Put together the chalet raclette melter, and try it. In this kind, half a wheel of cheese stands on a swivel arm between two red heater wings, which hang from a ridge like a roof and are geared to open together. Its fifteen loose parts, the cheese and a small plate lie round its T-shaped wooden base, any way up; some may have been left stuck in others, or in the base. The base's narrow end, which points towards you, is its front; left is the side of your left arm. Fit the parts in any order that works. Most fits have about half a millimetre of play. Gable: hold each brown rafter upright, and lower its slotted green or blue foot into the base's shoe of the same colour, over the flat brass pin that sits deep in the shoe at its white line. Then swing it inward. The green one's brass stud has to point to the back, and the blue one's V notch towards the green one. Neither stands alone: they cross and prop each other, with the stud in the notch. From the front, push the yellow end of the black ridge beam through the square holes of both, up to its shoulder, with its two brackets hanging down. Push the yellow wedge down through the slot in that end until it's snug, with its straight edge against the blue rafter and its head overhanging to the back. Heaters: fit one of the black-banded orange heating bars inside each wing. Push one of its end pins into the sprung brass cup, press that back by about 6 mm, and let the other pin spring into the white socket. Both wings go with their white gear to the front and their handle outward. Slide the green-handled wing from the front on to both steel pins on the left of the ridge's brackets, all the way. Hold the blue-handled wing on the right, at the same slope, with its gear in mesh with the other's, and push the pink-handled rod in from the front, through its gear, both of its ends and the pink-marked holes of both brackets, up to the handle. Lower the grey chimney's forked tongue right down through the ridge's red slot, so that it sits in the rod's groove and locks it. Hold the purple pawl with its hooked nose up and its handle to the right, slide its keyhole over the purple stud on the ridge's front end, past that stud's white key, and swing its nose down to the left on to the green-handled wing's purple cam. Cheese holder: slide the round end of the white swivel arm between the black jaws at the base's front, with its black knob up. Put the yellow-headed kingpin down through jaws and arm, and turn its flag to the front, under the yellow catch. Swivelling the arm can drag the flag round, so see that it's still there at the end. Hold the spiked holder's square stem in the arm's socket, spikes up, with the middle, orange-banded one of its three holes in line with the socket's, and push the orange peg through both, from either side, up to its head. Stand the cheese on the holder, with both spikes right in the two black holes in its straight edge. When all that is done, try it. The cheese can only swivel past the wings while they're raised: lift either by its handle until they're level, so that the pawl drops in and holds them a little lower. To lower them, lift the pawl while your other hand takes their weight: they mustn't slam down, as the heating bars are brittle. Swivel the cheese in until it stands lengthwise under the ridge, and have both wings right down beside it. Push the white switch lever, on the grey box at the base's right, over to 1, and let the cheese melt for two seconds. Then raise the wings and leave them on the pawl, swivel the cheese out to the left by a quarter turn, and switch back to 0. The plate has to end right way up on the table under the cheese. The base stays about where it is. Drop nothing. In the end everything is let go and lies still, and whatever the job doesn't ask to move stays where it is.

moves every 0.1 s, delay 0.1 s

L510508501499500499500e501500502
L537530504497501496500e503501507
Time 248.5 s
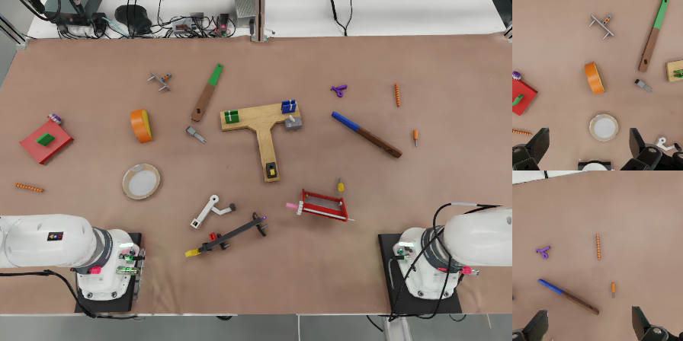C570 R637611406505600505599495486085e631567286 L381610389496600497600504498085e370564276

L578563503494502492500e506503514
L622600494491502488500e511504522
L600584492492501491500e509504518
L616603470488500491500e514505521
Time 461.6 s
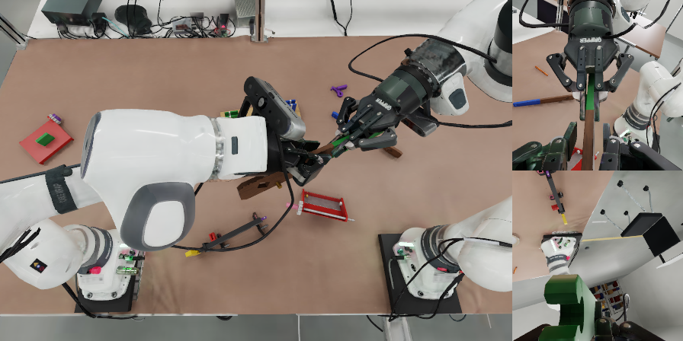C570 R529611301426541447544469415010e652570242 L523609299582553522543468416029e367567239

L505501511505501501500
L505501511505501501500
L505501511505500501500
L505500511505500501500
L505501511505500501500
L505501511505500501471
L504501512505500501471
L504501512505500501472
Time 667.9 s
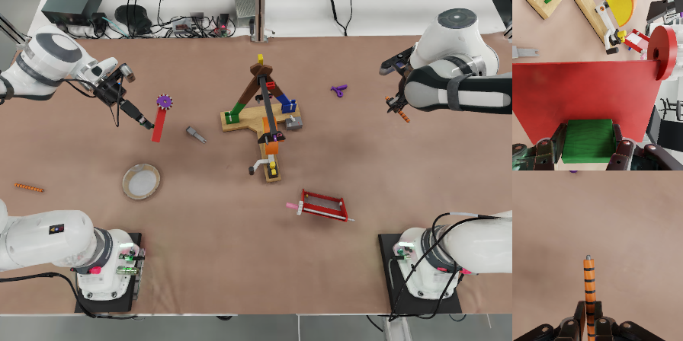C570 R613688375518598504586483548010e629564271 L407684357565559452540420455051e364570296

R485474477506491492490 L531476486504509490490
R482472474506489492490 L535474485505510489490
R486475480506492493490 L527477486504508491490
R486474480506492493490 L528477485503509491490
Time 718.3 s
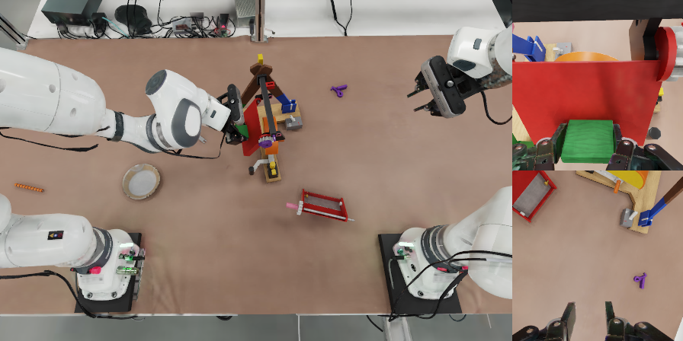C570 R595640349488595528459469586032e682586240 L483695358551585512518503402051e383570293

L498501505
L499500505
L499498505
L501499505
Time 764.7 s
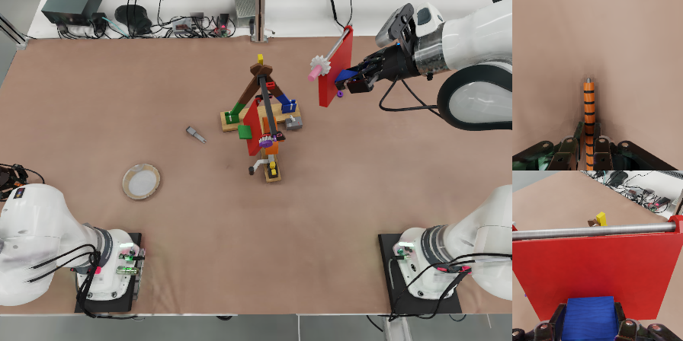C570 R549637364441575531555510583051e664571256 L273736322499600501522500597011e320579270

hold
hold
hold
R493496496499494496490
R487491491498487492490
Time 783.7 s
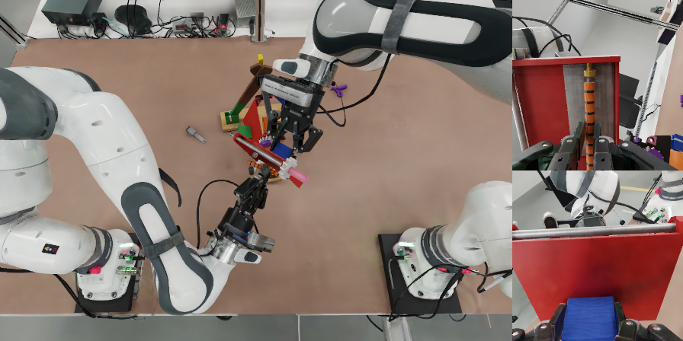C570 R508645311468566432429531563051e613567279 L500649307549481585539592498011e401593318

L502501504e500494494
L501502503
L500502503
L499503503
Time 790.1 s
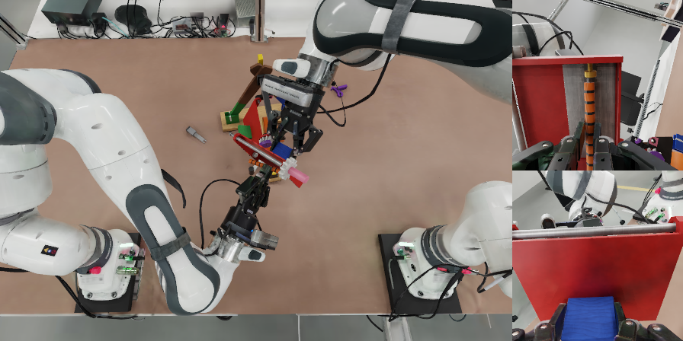C570 R508645311468566432429531563051e613567279 L500648308546480587541591499011e403592316

L507499497
L508499496
L509500495
L509500494
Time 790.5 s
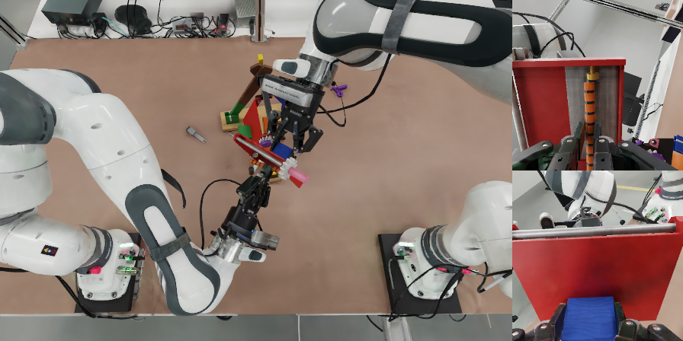C570 R508645311468566432429531563051e613567279 L501648308546480587542591499011e403592316

L510500493
L511499492
L511499492
L511499492
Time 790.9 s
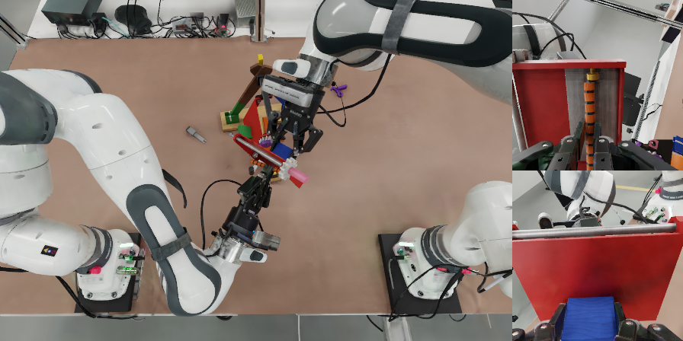C570 R508645311468566432429531563051e613567279 L502648308546481587542591498011e403592316

L510499493
L509500493
L508500494
L508500494
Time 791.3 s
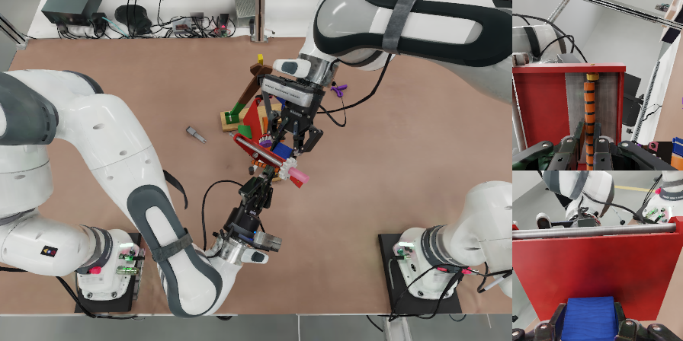C570 R508645311468566432429531563051e613567279 L502647307546481587542591498011e404592316

L508500494
L508500494
L508500494
L507501495
L505501496
R498499502 L504501497
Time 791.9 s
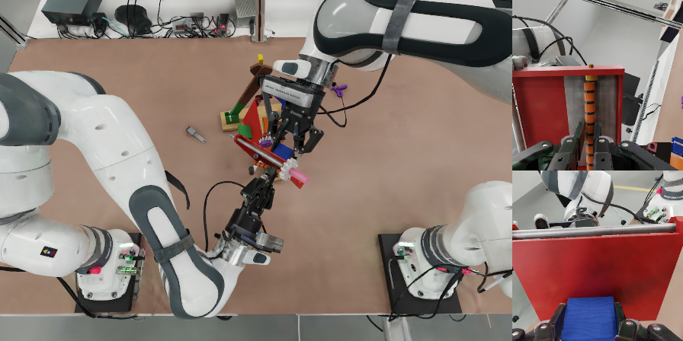C570 R508645311469566431429532563051e613567279 L503647307546481587541591498011e404593315

R498499502 L503500497
R498499502 L503499497
R498499502 L503499497
R498499502 L503500496
R498499502 L504500495
R498499502 L505500495500500500490
R497499502 L505500494
R497499503 L505499495
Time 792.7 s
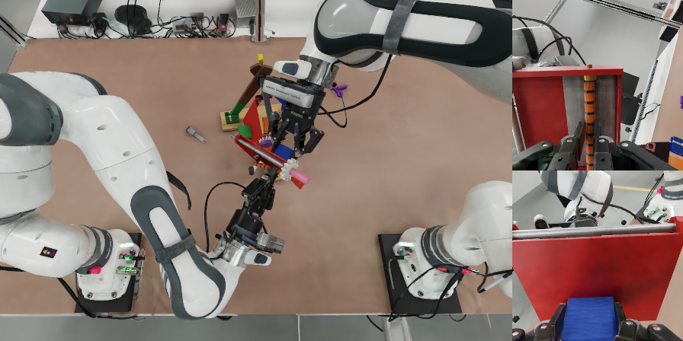C570 R509645311469565431429532563051e613567279 L504648306546482587541591498011e405593315

R497499503 L505499495
R497499503 L504499495
R497499504 L504499496
R497499504 L504499496
R497499504 L504499496
R497499504 L504499496
R496499504 L504499496
R496499504 L504499496
R497499504 L504499496
R496499504 L504499498501503500490
R497499504 L504499500502506499490
R497499504 L504499501503508499490
R496499504 L505498502505511499490
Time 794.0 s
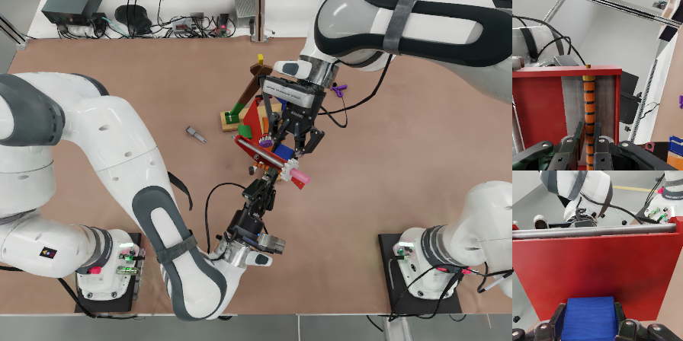C570 R509645310469565431429532563051e613567279 L504648306546483587541591497011e405594316

R496499503 L505497503506513499490e476476490
R496499503 L505495503507514499490e473469484
R496499503 L503492502508512498490
R497499502 L499488502508509497490
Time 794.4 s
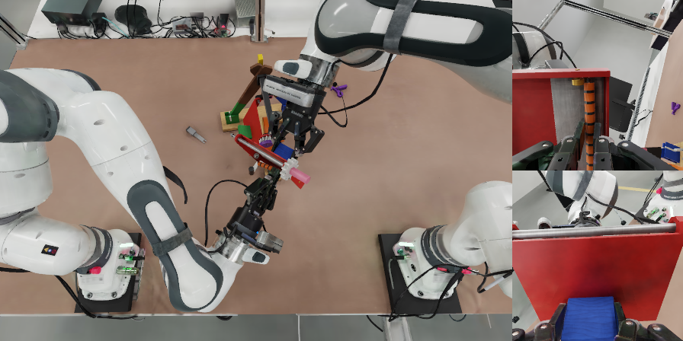C570 R509645311468565431429532563051e613567279 L506650307552484584539592493011e402593317

R498499500 L496488502508506497490
R498499500 L496488501507505497490
R498500500 L497490501506505496490
L497490501505505496490
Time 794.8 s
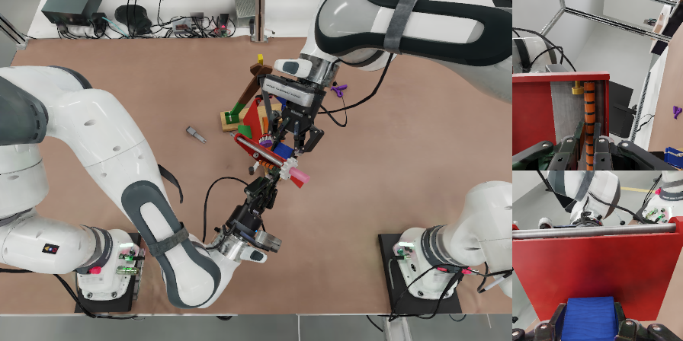C570 R508645311468566432429532563051e613567279 L506650307554482582538592494011e400590315

L497490501505505496490
L497490501505505496490
L497490501505505497490
L497490501505505497490
L497490501506504497490
L497490500505503497490
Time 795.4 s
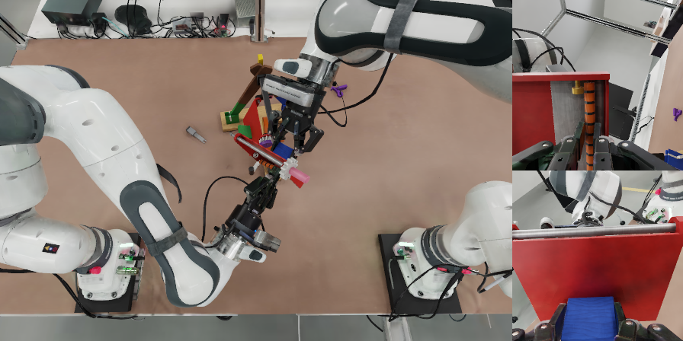C570 R508645311468566432429531563051e613567279 L507649307555482581539592494011e400589315

L497491500505503497490
L497491500505503497490
R499502501 L497491501505503497490
R500502502 L497491501505503497490
R500502502 L497491501504503497490
R500502502 L498491501504502498490
R500502502 L498491501504502498490
R500502502 L498491501504502498490
R500502502 L498491501504502498490
R500502502 L498491501504502498490
R500502502 L498491501504502498490
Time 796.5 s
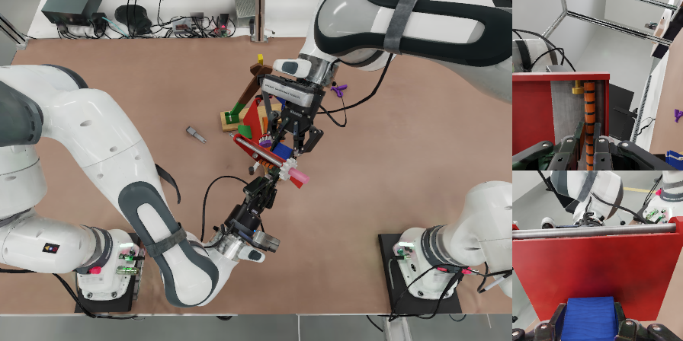C570 R508645311468566432429531563051e613567279 L506649307556481581539592495011e399588314

R500502502 L498492501504502498490
R501503501 L498493500503502498490
R501504501 L499494499502501498490
R502505501 L499495499
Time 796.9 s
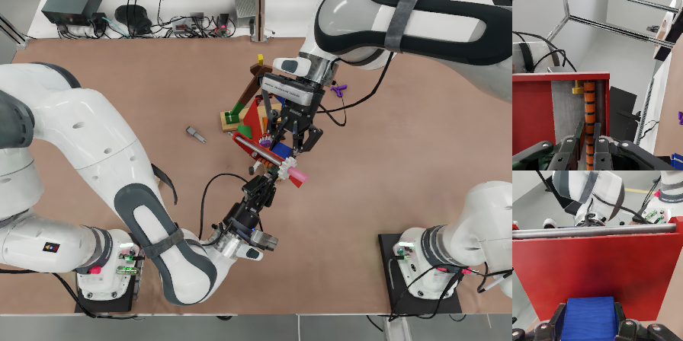C570 R507644311467566432429531564051e613567279 L506648308557479579539592496011e398586312

R502505501 L500496499
R503505501 L500496499
R503505502 L500496499
R503505501 L500495499502500499490
R503505501 L499494499503499501490
R503505501 L499493499504499502490
R503505501 L499492499505499503490e497488487
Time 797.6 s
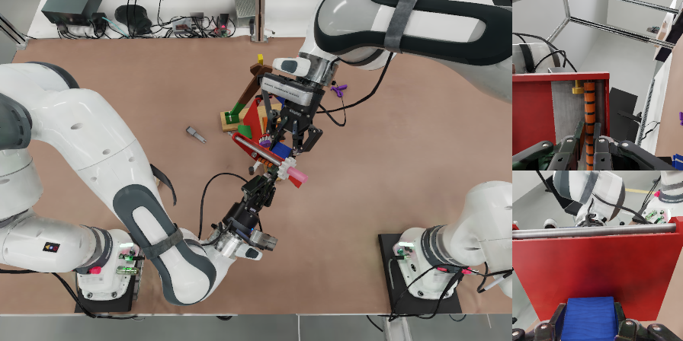C570 R507644311467565432429531564051e613567279 L506648308557478579539592497011e398585311

R503505501 L499492499505498504490e496487485
R503505501 L498491499505498505490
R503504501 L498491498504498504490
R502503501 L498491498503498503490
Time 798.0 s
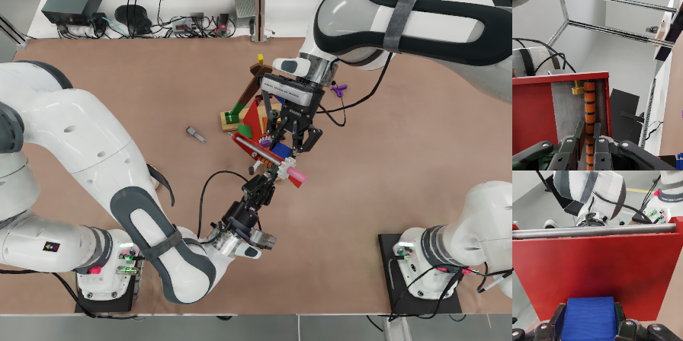C570 R507644311468566432430531564050e613567279 L506648308559477578536593500011e397583309

R502503500 L498491497502497501490
R502502500 L498491497501497501490
R502502500 L498491497501497500490
R502502500 L498491497
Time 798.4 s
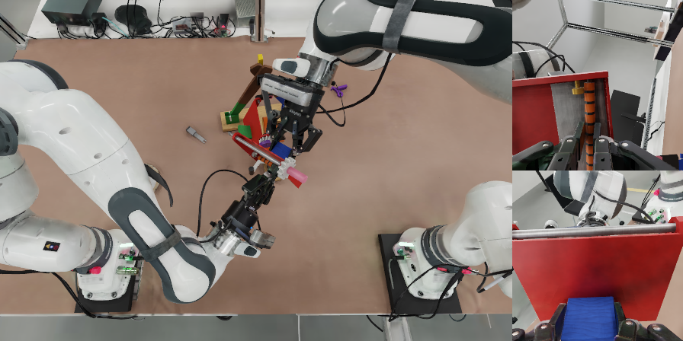C570 R507645311468566432430531564050e613567279 L506648308559477577535594501011e396582308

R502502500 L498491497
R502502500 L498491497
R502502500 L498491497
R502502500 L499491497
R503502501 L499491498
R503502502 L499492499
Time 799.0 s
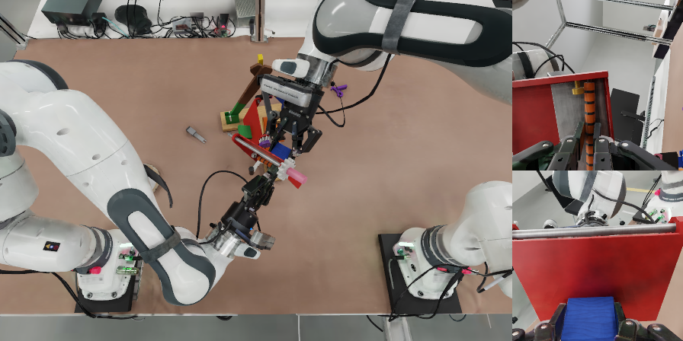C570 R507645311468566432429531563050e613567279 L505648307559478578533594502011e396582308

R503502502 L500492500
R503502502 L500492500
R503502502 L500492499501498499490
R503502502 L499491499501497499490
R503502502 L499491499501497499490
R503502502 L499492499501497499490
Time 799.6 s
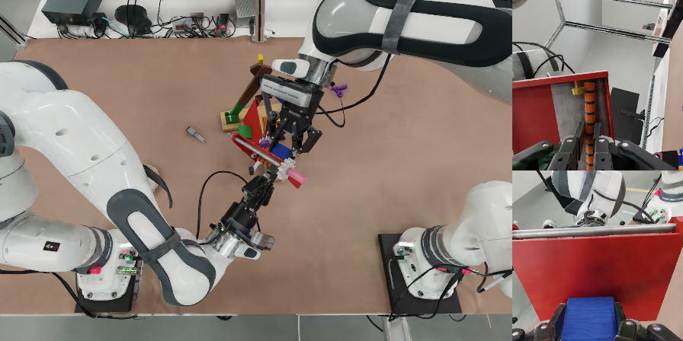C570 R507645311468566432429531563050e613567279 L505648307558479578532595502011e396582308

R503502503 L500492499501498498490
R503502502 L500492500501498498490
R503502502 L500492500501498498490
R503502502 L500492500501498498490
R503502502 L500492500501498498490
R503502502 L500492499501498498490
R503502502 L500492499501498498490
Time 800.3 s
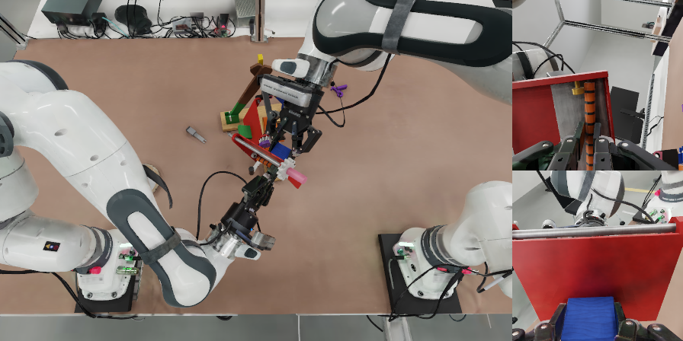C570 R507644311468566432429531564050e613567279 L505648307558479579532595502011e396582308

R504503502 L501493499
R504503502 L501493499
R504504502 L501493499
R504504501 L501493499
R505503500 L500494500
R506503500 L499494501
R507503499 L498495501
R508502498 L497495502
R509502497 L496496503
R510501496 L495496504
R510501496 L495496504
R510501496 L495496504
R510502496 L495496504
R510502496 L495497504
R510502496 L496497504
R510502496 L496497504
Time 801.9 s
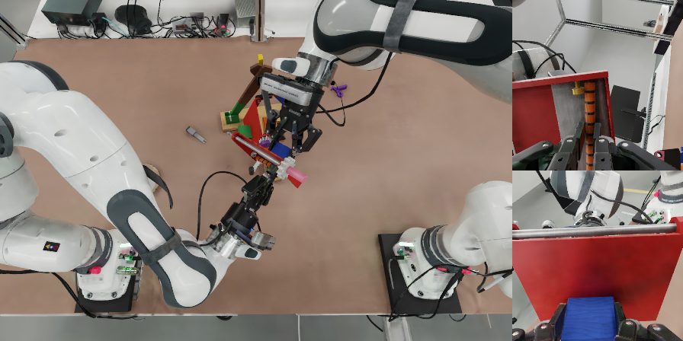C570 R507644311467565432429531564050e613567279 L505647307557478579532595503011e396582307

R510503496 L496498504
R510503496 L496498503
R510503496 L496498503
R510503496 L496498503
R510503496 L496498504501500499490
R510503496 L497498504502501499490
R510503495 L497498504
R510503495 L497498504
R510503495 L498498504
R510503494 L498498503
R511503494 L498498503
R511503494 L498498503
R511503494 L498498503
R511503494 L498498503
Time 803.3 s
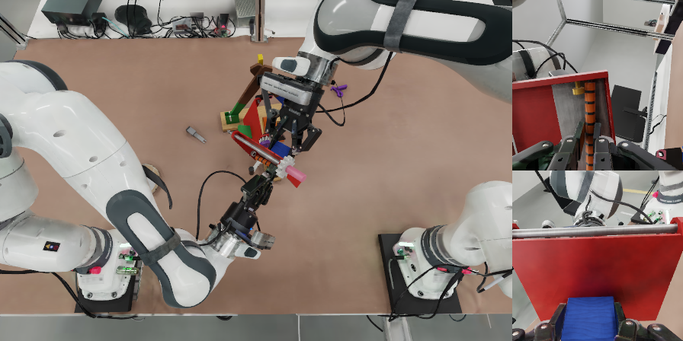C570 R507644312467566432430531564050e613567279 L504647308557478579532595503011e396581307

R511503494 L499498503
R511503494 L499498503
R511502494 L499498503
R511503493 L500498503
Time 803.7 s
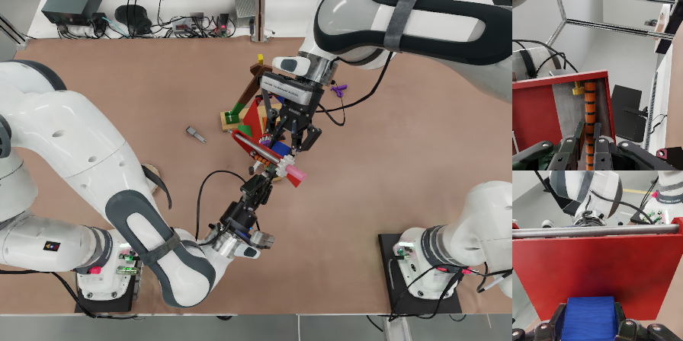C570 R507644312467566432430530564050e613567279 L504647308557478579532595504011e396581307

R511503493 L500499502
R511503493 L500499502
R511503493 L500499502
R511503493 L501499503500503498490
R511503493 L501499503501504497490
R511503493 L502499504501505497490
R511503493 L502500504501506497490e492491491
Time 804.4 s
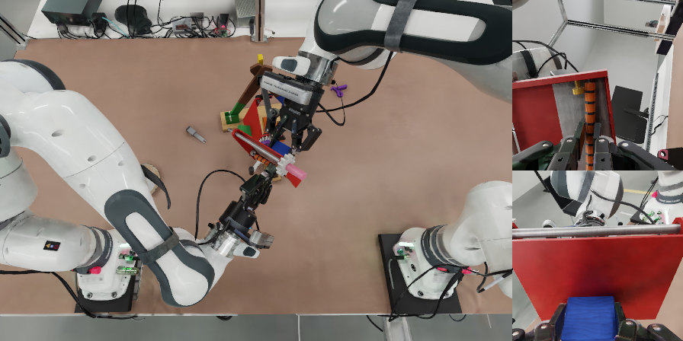C570 R507644312467566432430530564050e613567279 L504646308557477578533594504011e395581307

R511503493 L502500504500505497490e493491490
R511503493 L502500503500504498490
R511503492 L502500503500503498490
R511503492 L502500503500503499490
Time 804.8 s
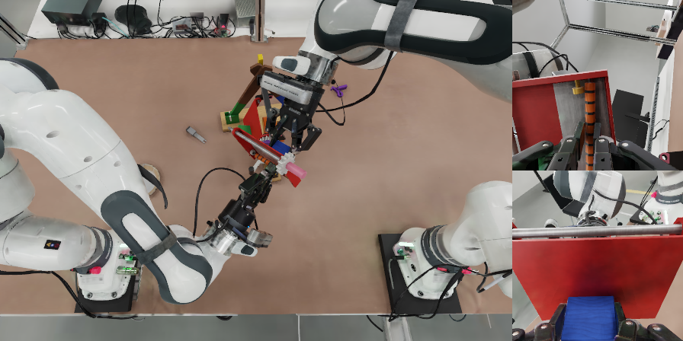C570 R507644312466566433430530565050e613567279 L504646308559475577534594504011e394580306

R511503492 L503501503
R511503493 L503501503
R511503493 L503501503499502498490
R511503493 L503502503498502498490
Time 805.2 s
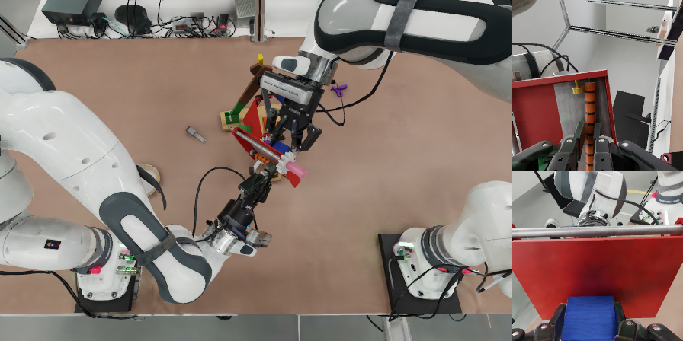C570 R507644312466566433430530564050e613567279 L504646308560475576533594505011e394579305

R511503493 L503502503498502498490
R511503493 L503502503
R511503493 L503502503
R511503493 L503502503
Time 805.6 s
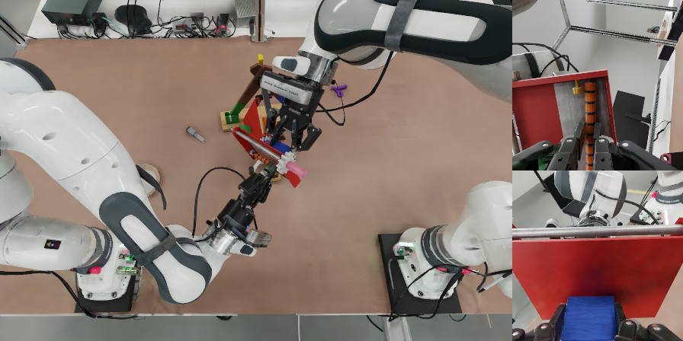C570 R507644312466566433430530565050e613567279 L504646308560475576534594505011e394579305

R511503492 L503502503
R511503492 L503501503
R511503492 L502501502
R511503491 L502501501
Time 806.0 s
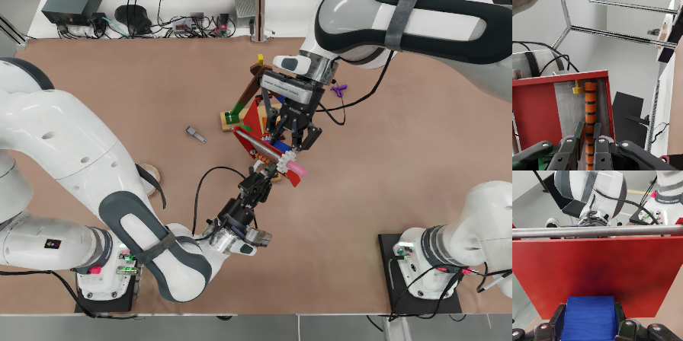C570 R507644312466566433430530565050e613567279 L504646309560475576535594503011e393579305

R510503490 L502501501
R510503490 L502501500
R511503490 L501501501
R512502489 L500502502
R513502488 L499502503
R514501487 L498503504e498494491
R514501486 L497503504e498493489
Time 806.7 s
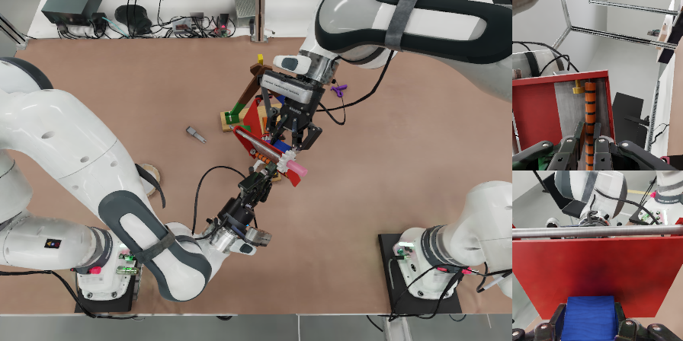C570 R507644313466566433430530565050e613567279 L504646309560475576536593503011e393579305

R515500485 L496503505
R515500486 L496503505
R515501486 L496503505
R515501486 L496504505
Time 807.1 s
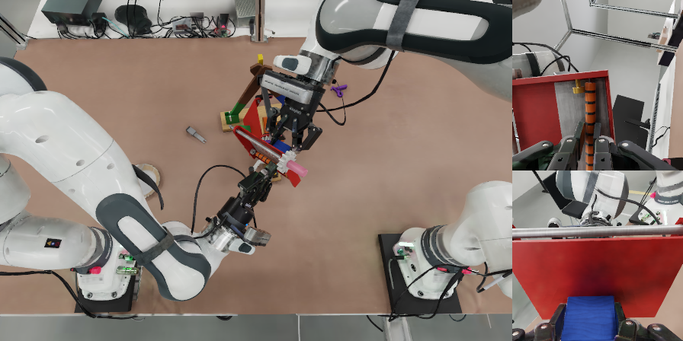C570 R507643312466566433430530565050e614567279 L504646309562474574536593503011e392577302

R515502487 L496505505
R515502487 L496505506
R515502487 L496505506
R515502487 L496505506
R515502487 L496505506
R515502487 L496505505
R515502486 L496505505
R516502486 L496504505
R516501486 L497504505
R516501486 L496504504499497501490
R516501486 L496504504499496502490
R516501485 L495503503499495502490
R516501485 L495503503499494503490
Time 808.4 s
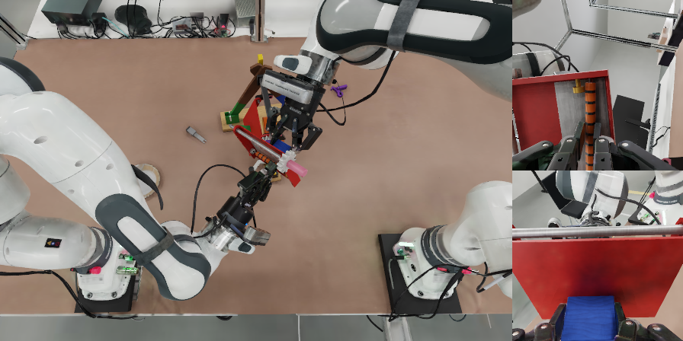C570 R507644313466566433430530565050e614567279 L504646309562474574536593503011e392577302

R515500485 L496502502499495502490
R515500486 L497501501500496502490
R514499486 L498500500500496502490
R514499486 L498500500500496502490
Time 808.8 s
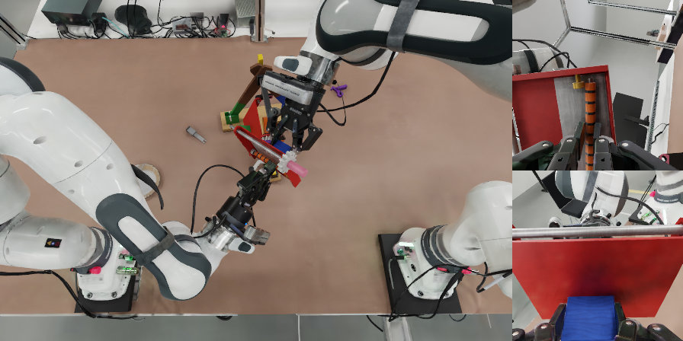C570 R507644312466566433430530565050e614567279 L503647310561475575535594503011e392577302

R514499486 L498500501500496502490
R514499486 L498500501500496502490
R514499486 L498500501500496502490
R514499486 L498500501500496502490
R514499486 L498500501500496502490
R514499486 L499499500500497501490
R514499486
R514499486
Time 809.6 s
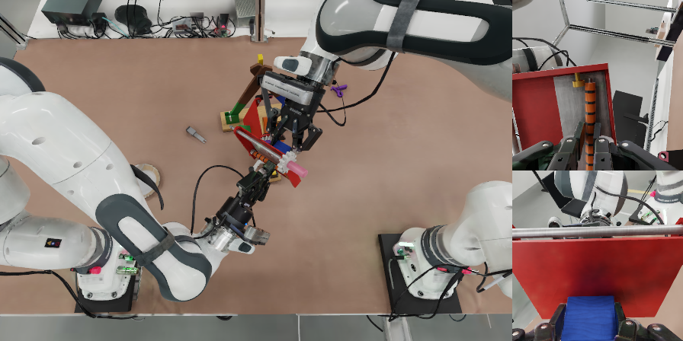C570 R507644312466566433430530565050e614567279 L503647310560476576534594503011e392577302

R514499487
R514499486
R515499487
R515499487
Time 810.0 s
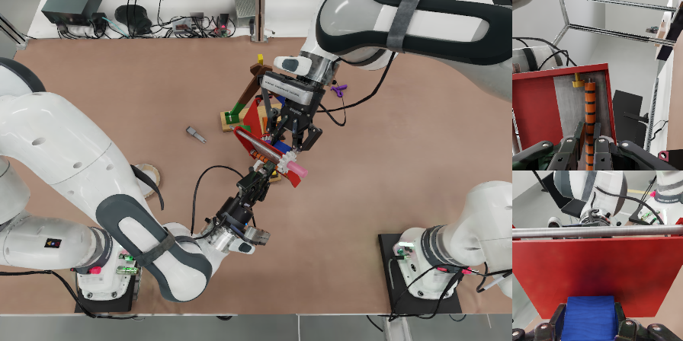C570 R507644312466566433430530565050e614567279 L503647310560476577534594503011e392577302

R515499487
R515500487
R515500487
R515501487
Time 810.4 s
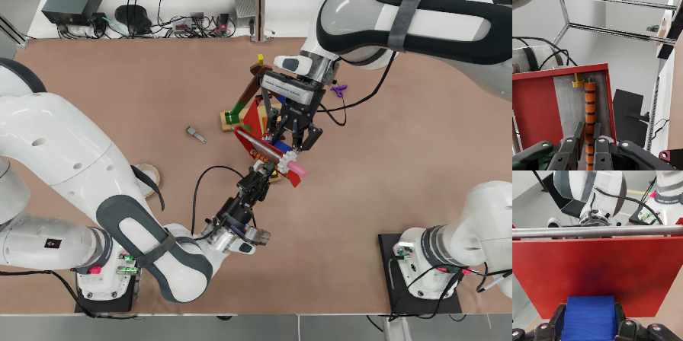C570 R507644312466566433430530565050e614567279 L503646310559476577534594504011e393577301

R515501487
R515501487
R515501487
R515501487
R515501487
R515501487
R515501487
R515501487
R515501487
R515501487
R515501487
R515501487
R515501487 L500502500500499501514
R515501487 L500502500500499501513
R515501487 L500502500500499501513
R514499486 L501504500
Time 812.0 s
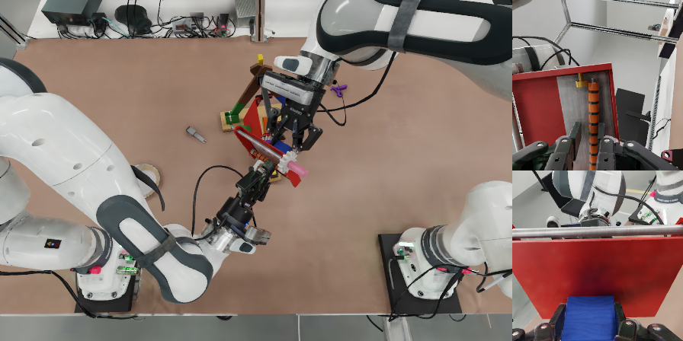C570 R507644312466566433430530565050e614567279 L503645310558475577535594504022e393577301

R514498486 L501505500
R514498486 L501505500
R514498486 L501505500
R514498486 L501505500
R514498486 L501505500
R514498486 L501505499
R514498486 L501505499
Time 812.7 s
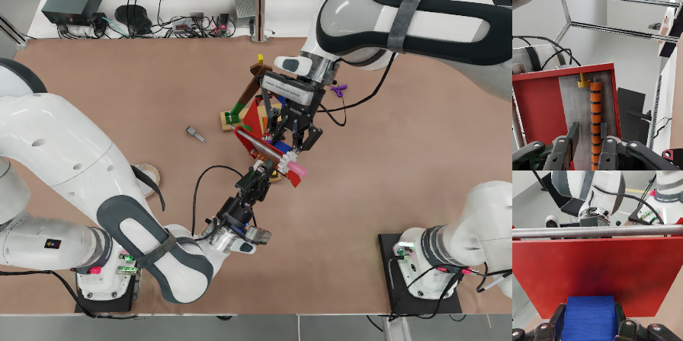C570 R507644312466567434430530565050e614567279 L502645310558475578534594505024e393577301

R514498486 L497506494
R514498486 L492507489498501500500
R514498486 L487509482
R514497488 L483510478
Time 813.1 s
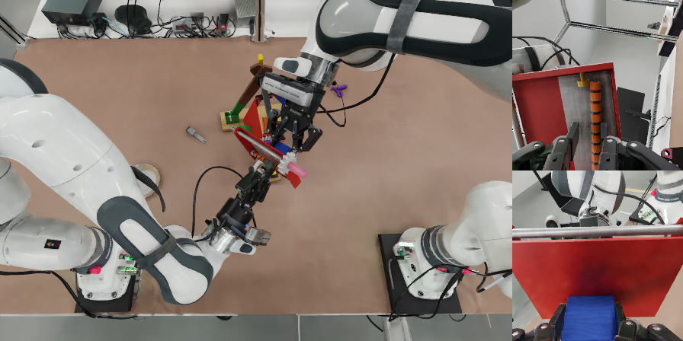C570 R507645312466567433430530565050e614567279 L502646309558475578534594505024e393577301

R514497489 L481511475
R514496491 L485510479
R512493490 L488513481497503500500
R508488491 L491517484495503501500
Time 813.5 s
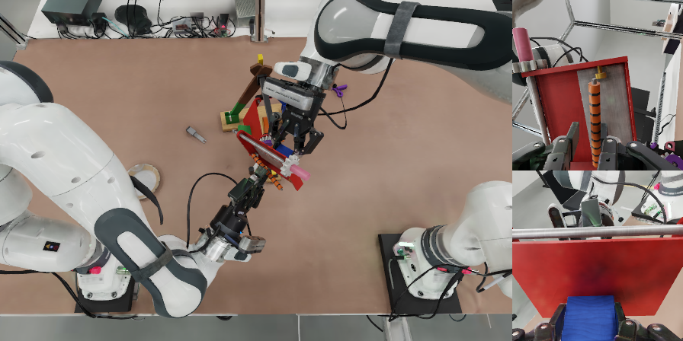C570 R509647311469567433430531564050e614567279 L498645305556472578534594508024e395576300

R506485492 L492518484495503501500
R505485492 L493519483494504501500
R505485492 L494519483494504501500
R505485492 L494520483494504501500
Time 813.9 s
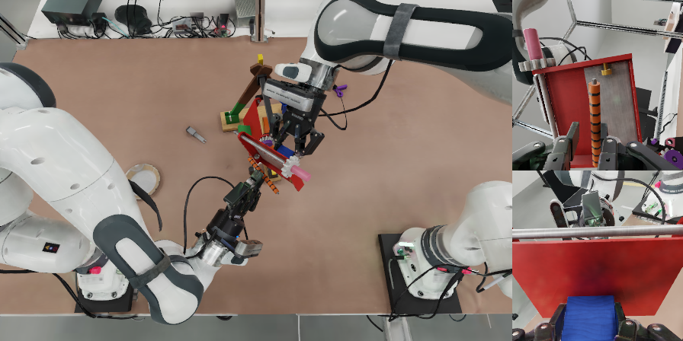C570 R509648311469568433430532564050e614567279 L496645303556472578535593509024e396576299

R505485492 L493520484494504501500
R505485492 L495519486494504501500e506505504
R505485492 L497519489494504502500e504505505
R505487492 L498518491494503502500
